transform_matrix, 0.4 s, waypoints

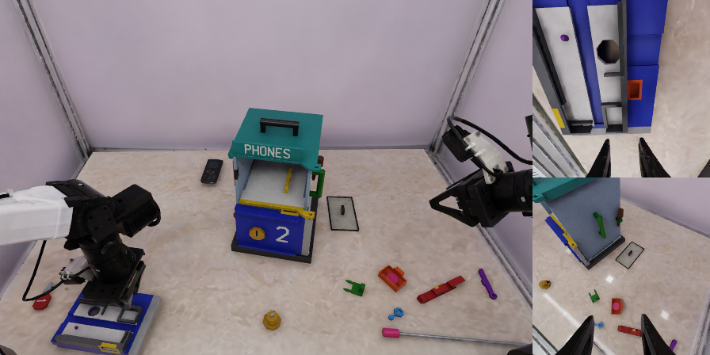R 236 -295 267, 61 42 -67, 57 -82 0, 45. L 177 270 75, 0 0 -100, 98 -18 0, 27. Camera -174 19 664, 76 -2 -65, -2 -100 0
right matrix: 0.549 0.571 0.611 0.236 0.383 -0.821 0.424 -0.295 0.743 0.002 -0.669 0.267; gripper: 0.045
left matrix: 0.179 0.984 0.000 0.177 0.984 -0.179 -0.001 0.270 -0.001 0.001 -1.000 0.075; gripper: 0.027

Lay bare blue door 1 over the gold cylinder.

right matrix: 0.550 0.571 0.609 0.236 0.384 -0.821 0.423 -0.295 0.742 0.001 -0.671 0.267; gripper: 0.047
left matrix: 0.170 0.985 -0.008 0.176 0.985 -0.170 -0.001 0.270 -0.002 -0.007 -1.000 0.043; gripper: 0.028
